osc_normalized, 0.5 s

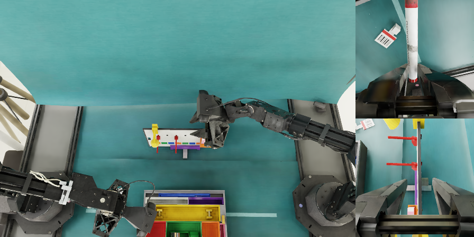R 204 -30 212, 3 71 -70, 100 0 4, 35. L -36 212 140, 3 20 -98, -95 31 4, 12. Camera -147 -4 1031, 42 3 -91, 2 -100 -2

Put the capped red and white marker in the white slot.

[0.000, 0.000, 0.000, 0.000, 0.000, 0.000, -0.19, 0.140, -0.358, -0.043, 0.105, -0.044, 0.254, 1.00]
